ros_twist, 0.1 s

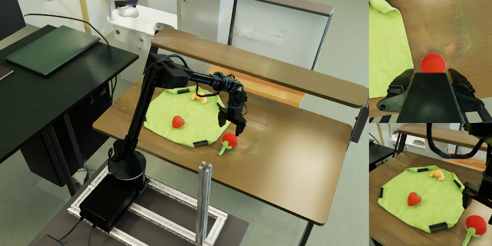R 313 -161 81, 1 0 -100, -20 -98 0, 56. Camera -438 -429 858, 62 36 -70, 50 -86 0

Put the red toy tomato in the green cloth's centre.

twist: {linear: {x: -0.009, y: -0.009, z: -0.022}, angular: {x: 0.00, y: 0.01, z: 0.04}}
gripper: {position: 0.056}
